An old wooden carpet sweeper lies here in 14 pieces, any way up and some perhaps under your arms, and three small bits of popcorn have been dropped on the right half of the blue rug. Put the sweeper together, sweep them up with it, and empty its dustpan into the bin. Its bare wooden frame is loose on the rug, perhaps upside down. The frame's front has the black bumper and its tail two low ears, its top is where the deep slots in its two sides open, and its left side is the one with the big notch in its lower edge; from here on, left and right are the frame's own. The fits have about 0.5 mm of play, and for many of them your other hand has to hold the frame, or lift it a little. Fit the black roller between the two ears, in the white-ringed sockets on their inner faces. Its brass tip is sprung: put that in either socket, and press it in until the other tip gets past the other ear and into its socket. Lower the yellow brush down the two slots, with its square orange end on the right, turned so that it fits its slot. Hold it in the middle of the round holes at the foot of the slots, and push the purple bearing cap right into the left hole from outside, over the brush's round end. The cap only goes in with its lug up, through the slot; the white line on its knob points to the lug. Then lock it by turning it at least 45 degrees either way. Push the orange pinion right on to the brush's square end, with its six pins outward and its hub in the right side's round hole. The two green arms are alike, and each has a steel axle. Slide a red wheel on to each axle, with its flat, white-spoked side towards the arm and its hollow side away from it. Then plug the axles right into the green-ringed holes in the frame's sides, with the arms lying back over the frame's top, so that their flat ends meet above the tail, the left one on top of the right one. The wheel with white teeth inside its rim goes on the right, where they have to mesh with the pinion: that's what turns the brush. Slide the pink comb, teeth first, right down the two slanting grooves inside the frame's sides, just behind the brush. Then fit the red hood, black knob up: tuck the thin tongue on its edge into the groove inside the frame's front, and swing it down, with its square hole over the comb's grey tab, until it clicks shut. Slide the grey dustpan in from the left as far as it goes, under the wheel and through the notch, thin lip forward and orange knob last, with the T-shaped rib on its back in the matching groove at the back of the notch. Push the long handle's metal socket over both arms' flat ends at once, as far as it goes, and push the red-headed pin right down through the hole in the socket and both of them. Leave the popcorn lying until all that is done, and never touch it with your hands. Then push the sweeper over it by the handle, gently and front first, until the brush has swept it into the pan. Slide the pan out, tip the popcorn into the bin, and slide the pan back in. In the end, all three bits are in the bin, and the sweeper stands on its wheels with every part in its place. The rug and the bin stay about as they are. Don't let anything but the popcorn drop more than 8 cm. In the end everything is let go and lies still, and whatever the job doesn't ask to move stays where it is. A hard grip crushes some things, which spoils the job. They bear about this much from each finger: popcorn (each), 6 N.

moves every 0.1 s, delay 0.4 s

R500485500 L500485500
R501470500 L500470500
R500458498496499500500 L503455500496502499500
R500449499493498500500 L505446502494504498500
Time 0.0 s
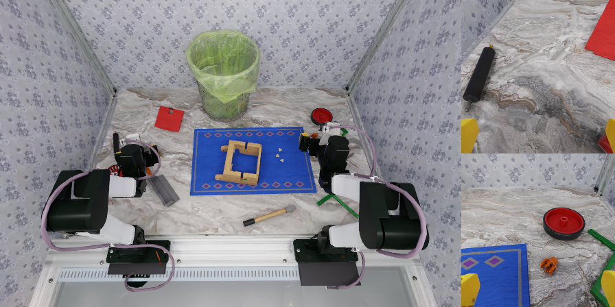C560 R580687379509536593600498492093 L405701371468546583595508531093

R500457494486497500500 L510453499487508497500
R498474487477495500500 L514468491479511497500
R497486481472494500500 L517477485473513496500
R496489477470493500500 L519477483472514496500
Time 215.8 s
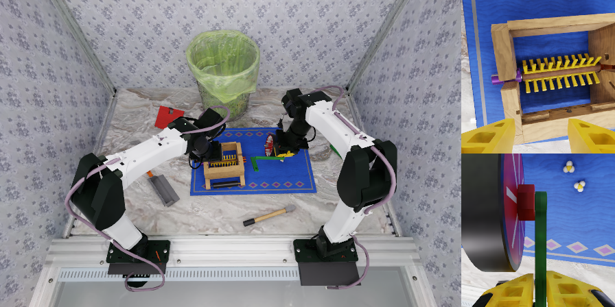C560 R542686355480597490598520500008 L479688355513595528599486503037

R496512492494497494493 L481514499498496510500
R494511490494497494493 L481512497498497509500
R493511489495497494493 L481509497498497508500
R494512489494498494493 L481507497499497508500
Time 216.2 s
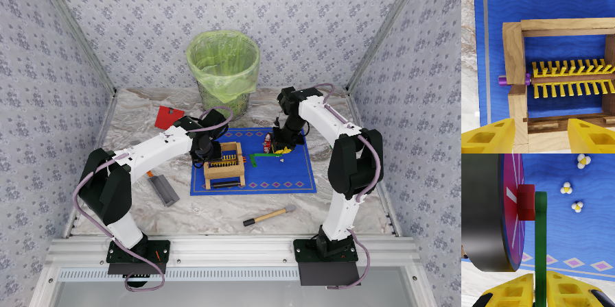C560 R541691361483598487599517501008 L478691356506596526599491509037

R497511490494500495493 L482507497499497508500
R499510490494500495493 L481507497499497508500
R499509491495500495493 L483506497499498507500
R497510490495500494493 L487504497498498505500
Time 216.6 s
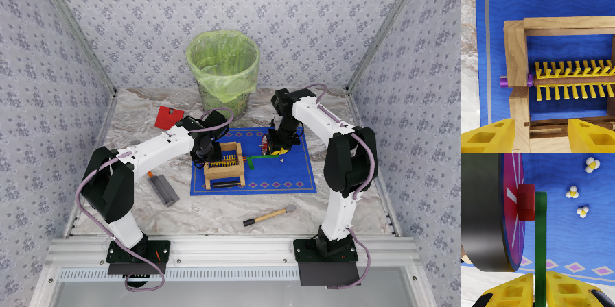C560 R538693361487598486599514506008 L477693356505597525599493509037

R495511489495500494493 L491502497499499504500
R497511489494500494493 L495501497
R501509490494501495493 L497501496
R504507490494501496493 L499501496
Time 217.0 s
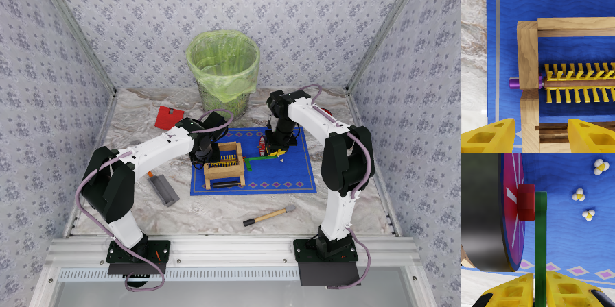C560 R537695361489598486599512507008 L475694356501597526599496511037

R504505491495501496493 L500500497
R504505491495501496493
R504505490495501496493
R504504490495501497493
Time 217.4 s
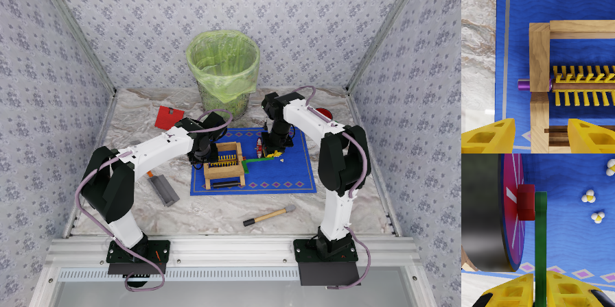C560 R534696361491599486599510508008 L473694356498597526599499512037

R503503490495501497493
R503502490495500498493
R503501491496500498493
R502501494497500499493
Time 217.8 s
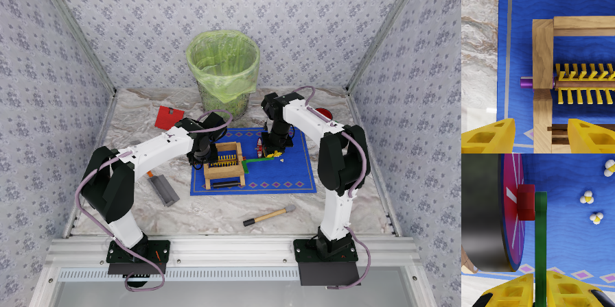C560 R535697361492599486599509508008 L473694356497597525599500512037

R502500496
R501500498
hold
hold
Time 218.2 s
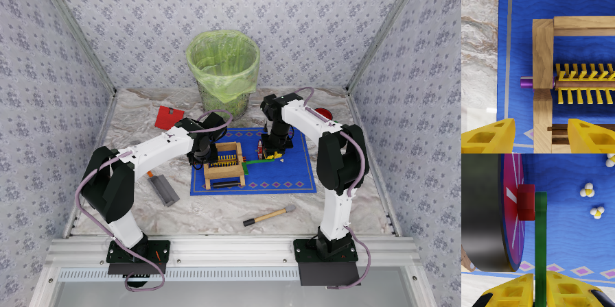C560 R535697359494598483599508507008 L473694356497597525599500512037

hold
hold
L501506501
L501512502
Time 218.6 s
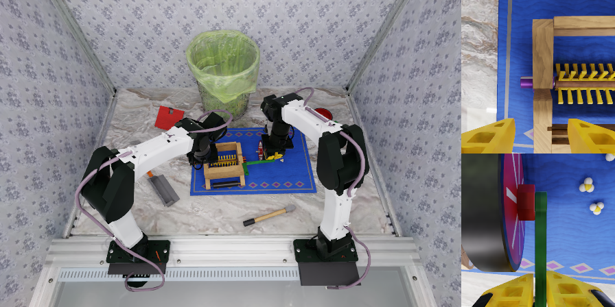C560 R535697359494598482600507507008 L473694356497597525599500512037

L501516502
L502515503
L505513506
L506512508
L506512508
L505513507
L505512507
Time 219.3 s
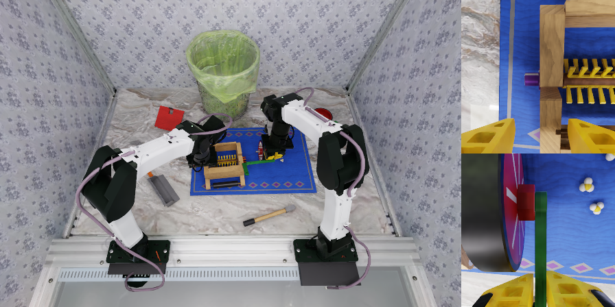C560 R535697359494598482600507507008 L471698354495597523599502512037

L505510507
L505508507501501498495
L504506506501501498495
L503505505
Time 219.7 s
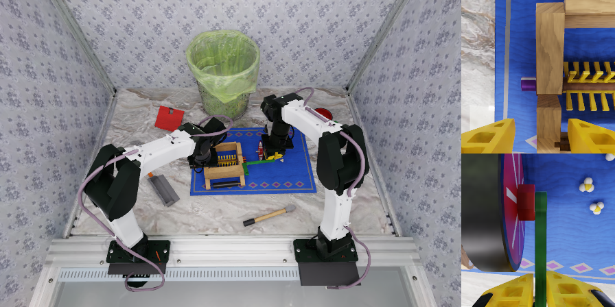C560 R535697359494598482600507507008 L472700355495597523599502512037

L503504505
L503504505
L503504505
L503504504501501499493
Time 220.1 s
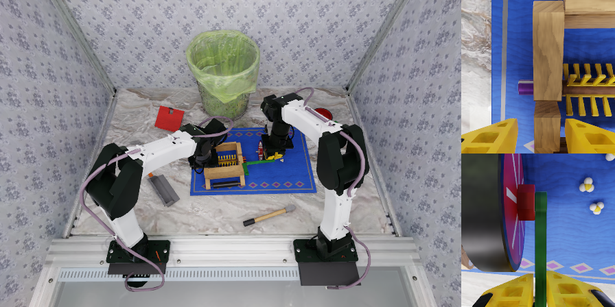C560 R535697359494598482600507507008 L472702355496597523599502512033

L502503502500501499493
L502501501
hold
hold
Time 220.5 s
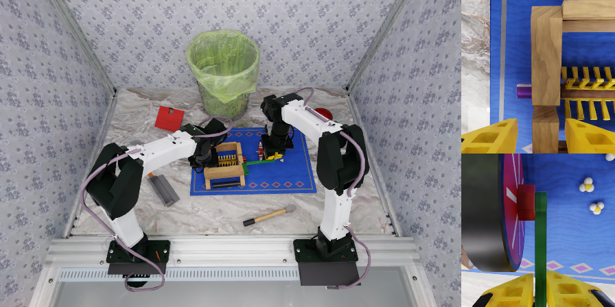C560 R535697359494598482600507507008 L472702356496597524599501512032

hold
L501500500500500500474
L501499500500500500474
L500499500500500500485
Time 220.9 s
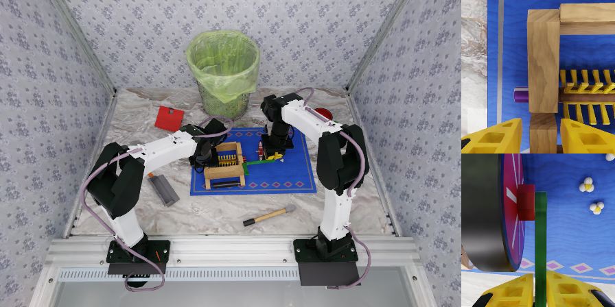C560 R535697359494598482600507507008 L473703356497597524599500512027

L500499500500500500485
L500499500500500500485
hold
hold
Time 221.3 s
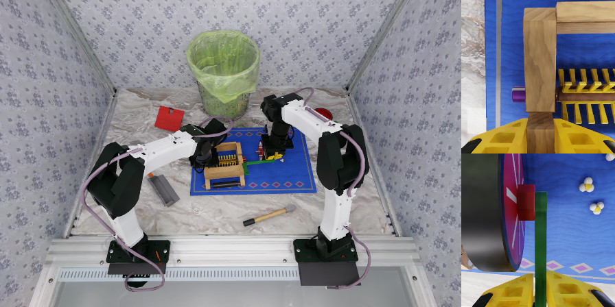C560 R535697359494598482600507507008 L473703356497597524599500511016

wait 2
L505495499499501500490
L510491498498501500490
L518490500495501499490
L522490502494501498490
L520492499494501498490
L520493496494501498490
L519492494494501498490
L520492494494501497490
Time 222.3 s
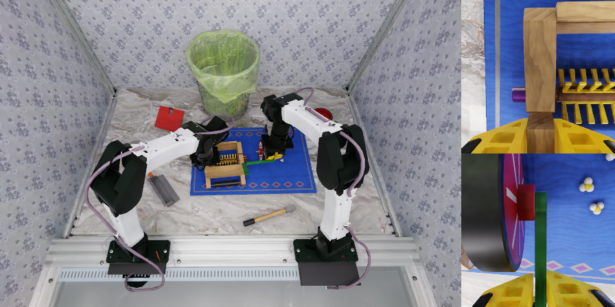C560 R535697359494598482600507507008 L474702358496598522599502511016

L519493493495500497490
L515493492496500497490
L515494492496500498490
L516495493495500498490
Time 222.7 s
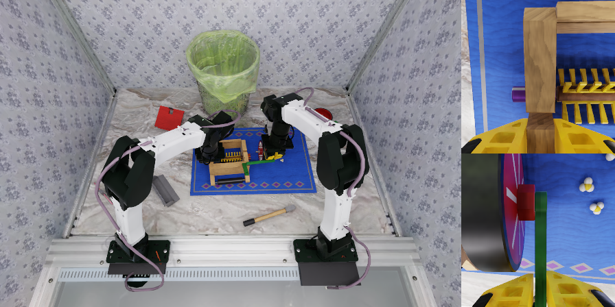C560 R535697359494598482600507507008 L478701360496598518599502511016

L515497493496500498490
L512500492497500498490
L509500491497500498490
L508499491497500498490
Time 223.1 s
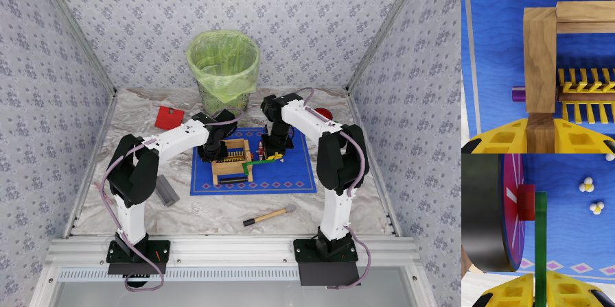C560 R535697359494598482600507507008 L481701360497599515599502511016

L508499491497500498490
L508499491497501498490
L508499491498501498490
L508499491498501498490
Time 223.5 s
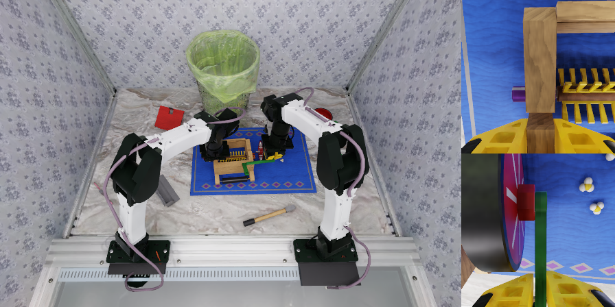C560 R535697359494598482600507507008 L482701360497599514599501511016

L508499492
L506499493
L502499496
hold
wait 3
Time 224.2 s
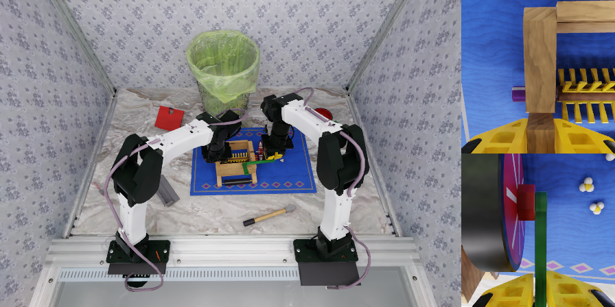C560 R535697359494598482600507507008 L484701359499599513599500510016

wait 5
R499500500 L498499501498499500490
R498499501500499499493 L496498503498498500490
R497499501499499498493 L496498503497498500490
R496498501 L497497503496498500490
R495497502499499497493 L498497504496499500490
R494496500499498497493 L498498507497499500490
R493496500499498497493 L497499510
R493496499499499497493 L497499511
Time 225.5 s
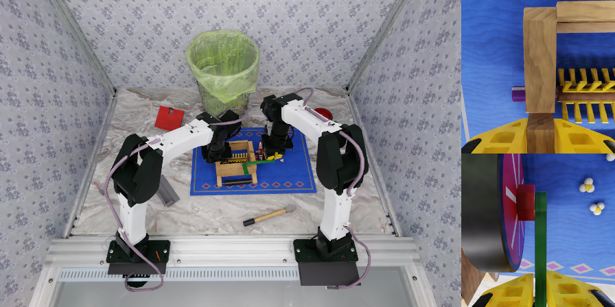C560 R535698359495598482600507507008 L484701358499599512599500510016

R495496499 L497500511
R496496499 L497500511
R497496498 L497500511
R498496498 L497500510
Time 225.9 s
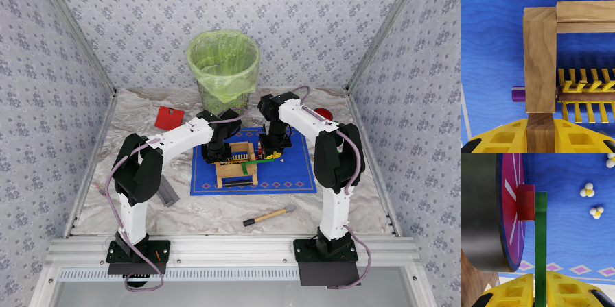C560 R534698360497598482600504509008 L484701356500600507599499510016

R498496498 L498500508
R498497499 L499501506
R499497500 L500501505
R500497500 L500501504
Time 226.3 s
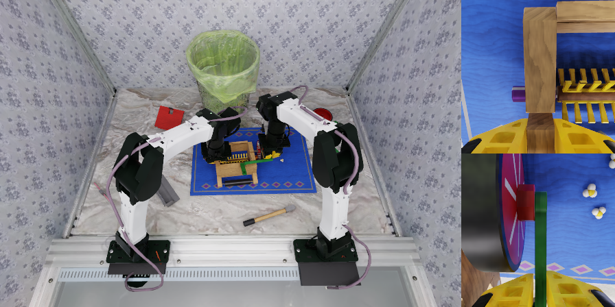C560 R534698360498598481600504509008 L484700357500600506599499511016

R501498500 L500501504
L499501503
L499501503
L499501503
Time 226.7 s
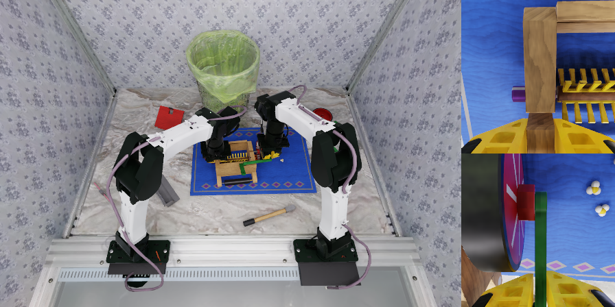C560 R533697359499598480600503509008 L484700358500600506599499511016

L500500503
L500500502
hold
hold
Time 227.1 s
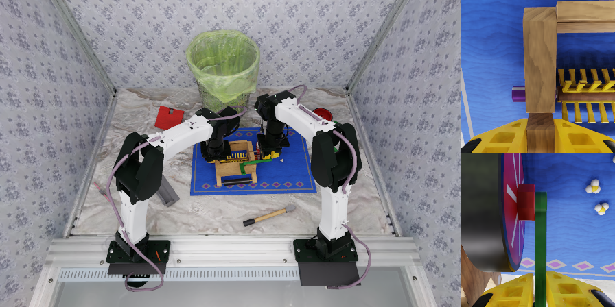C560 R533697359499598480600503509008 L484700358500600506599500511016

hold
hold
hold
hold
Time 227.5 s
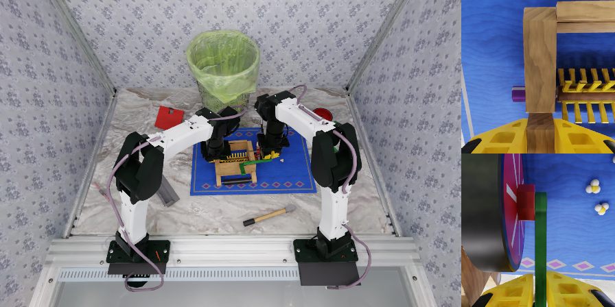C560 R533697359499598480600503509008 L484700359499600507599500510016

R500498501
R500498501
R499498501
R499497501
R498497500
R497497500
R496498499
R496498499
R495498499
R494498499
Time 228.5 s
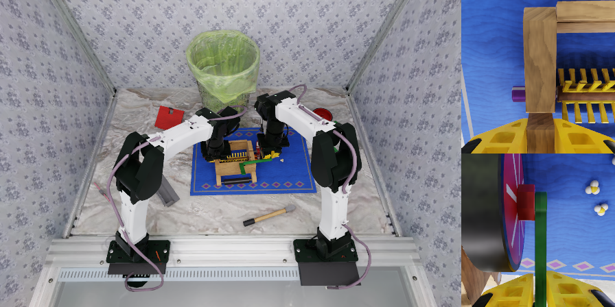C560 R533697359499598480600503508008 L484701359499600507599500510016

R494499499
R494499499
R495500498
R496500499
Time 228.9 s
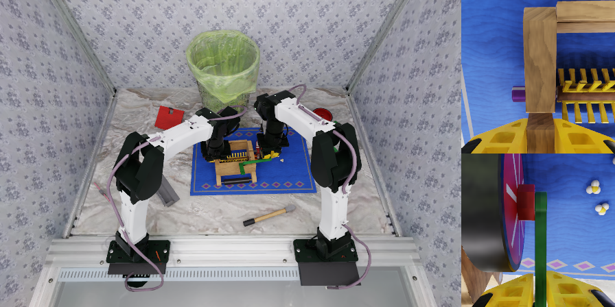C560 R532697359499598481600503508008 L484701359499600507599500510016

R496501498
R496501498
R496501498
R496501499
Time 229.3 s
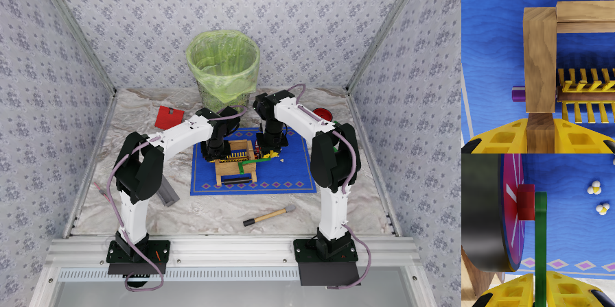C560 R532696359499598481600502508008 L484701359499600507599500511016

R497501499
R497501499
R497502499
R497502499
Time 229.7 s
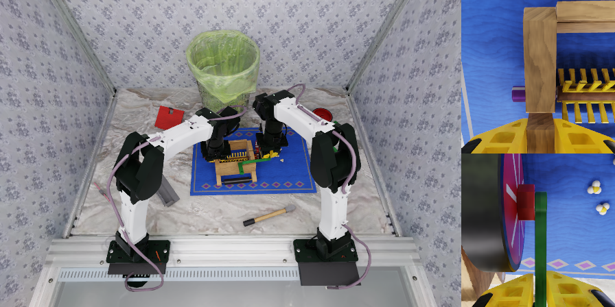C560 R532696359500598481600502508008 L484701359499600507599500511016

R497502499
R497502499
R497502499
R497502500
R498501500
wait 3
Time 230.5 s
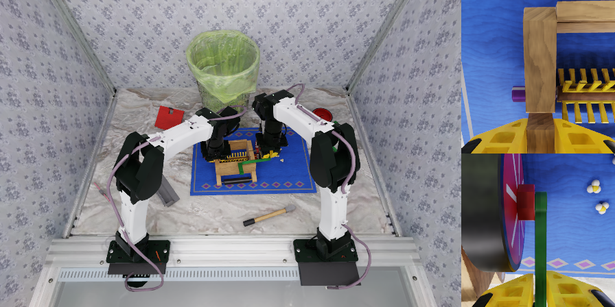C560 R532696359500598481600501508008 L483701359499600507599500511016

hold
R501499502
R503499503500499501493
R503499504499498501493
R503498504
R499498502499497501493
R498498500
R498498500
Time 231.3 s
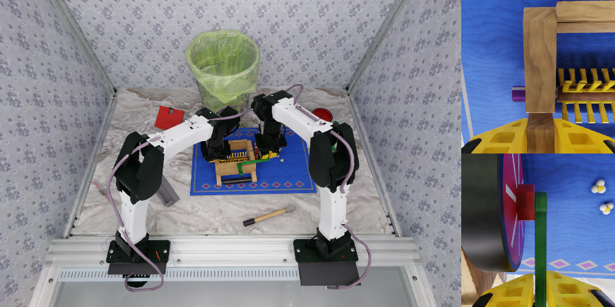C560 R531697359500598480600502509008 L484701359499600507599500511016

R498498501
R496498501
R495498500500499499493
R494498500
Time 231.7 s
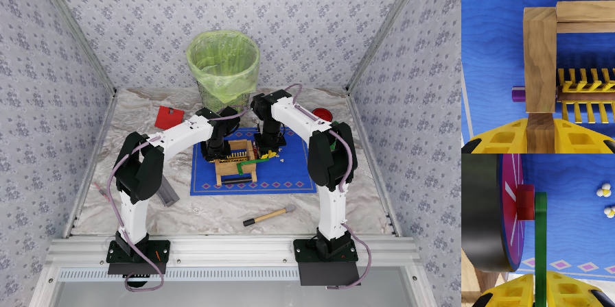C560 R530697359499598479599503511008 L483701359499600507599500511016

R494498500
R493498500
R493499500
R494499500
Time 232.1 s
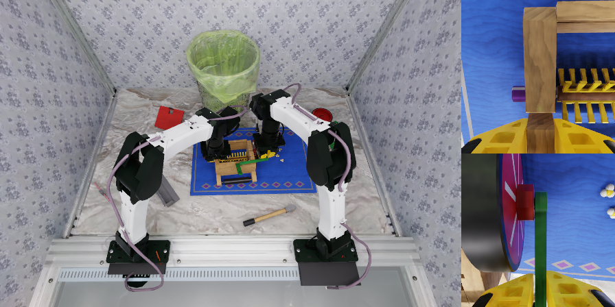C560 R529697359499598479599504512008 L483701359499600507599500511016

R495499500
R496499500
R496499500
R496499500
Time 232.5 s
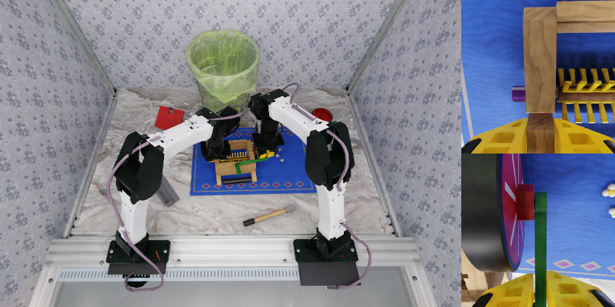C560 R529696359500598479599503512008 L483701359499600507599500511016

R497499500
R497499501
R498499501
R498499501
R498500501
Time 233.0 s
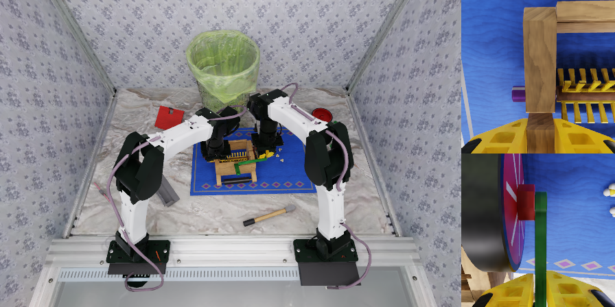C560 R528696359501598479599502512008 L483701359499600507599500511016

R498500501
R498499501
R498500501
R498500501
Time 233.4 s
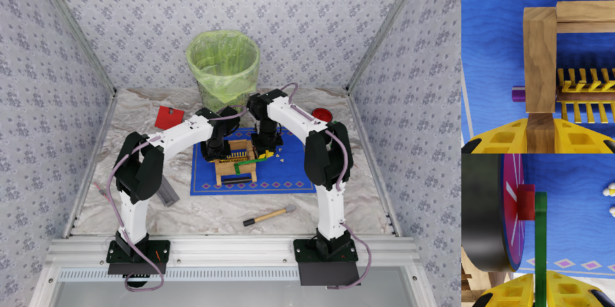C560 R528696359501598479599502512008 L483701359499600507599500511016

R498500501
R498500501
R498500500502500502493
R498501500504500502493
R497501499506500502493
R498502498506500502493
R498502498507501502493
R498502498507501502493
R498501498506500501493
R498501499505500501493
R498500499504500501493
R498500499503500502493
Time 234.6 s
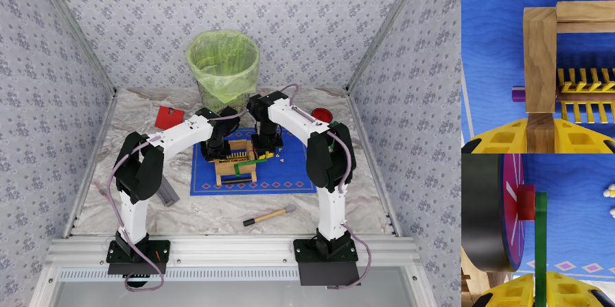C560 R528697359500598482599502511008 L483700359499600507599500511016

R498500499503500502493
R498500499
R498500499
hold
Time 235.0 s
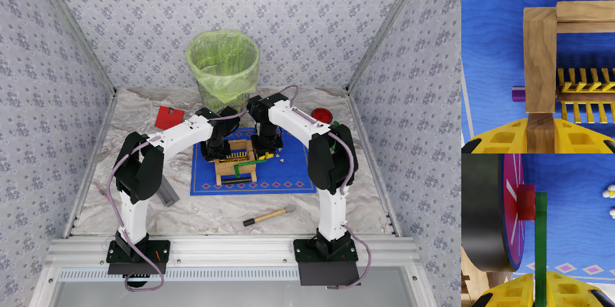C560 R528697359501599485599501511008 L483700359499600507599500511016

hold
hold
hold
hold
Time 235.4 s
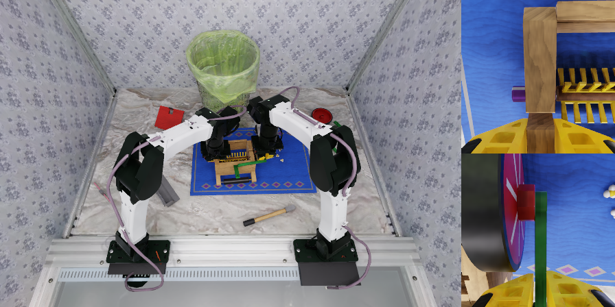C560 R528697359500599487599502510008 L483700359499600508599500510016

hold
R499499500500499500524
R499499500500499500524
R501499500500500500518
R509500502499503497500
R510500501499504497500
R509500501499504497500
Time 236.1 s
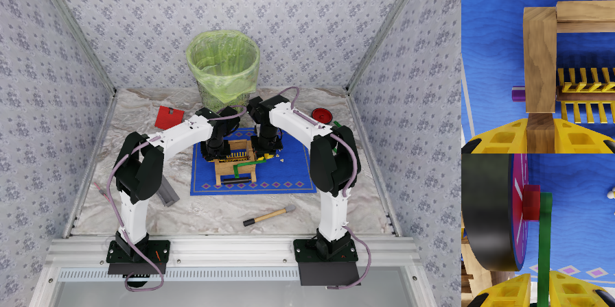C560 R526697358498599488599504512021 L483700359499600508599500510016

R509501502499503497500
R507500501499503497500
R508500502499503497500
R510499503499504497500
R510495503499504497500
R510490504499503497500
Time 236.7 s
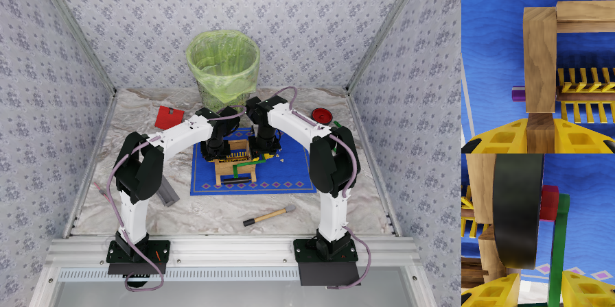C560 R525697358497599488599505514030 L483700359499600508599500511016

R510478504499503497500
R511469502498502496500
R526472500499499496500 L501501499502501500490
R541481498500497496500 L502502497504502500490
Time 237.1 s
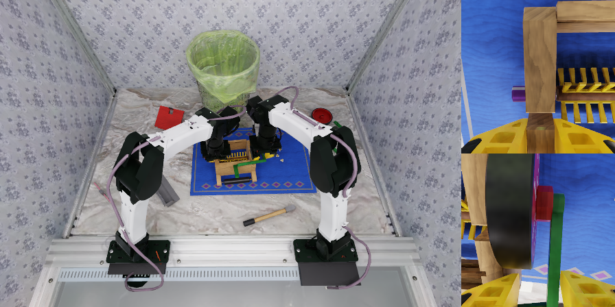C560 R525696359496599489599505513030 L483701359499600507599500512016

R548490494499495495500 L502502496504502500490
R550496494500493495500 L502503496506502500490
R548501495501491496500 L502504496506501500490
R548506496502490496500 L502504496507501500490
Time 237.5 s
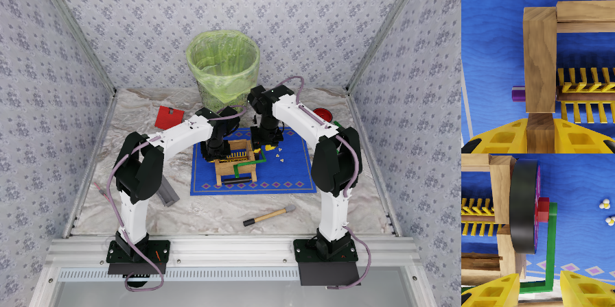C560 R527688363494600493599507511030 L483701359499600508599500512016

R549506501504490497500 L502504497507501500490
R547506505506489497500 L502505496507501499490
R546507507507489497500 L502505496508501499490
R546508507507488497500 L502504497506500499524
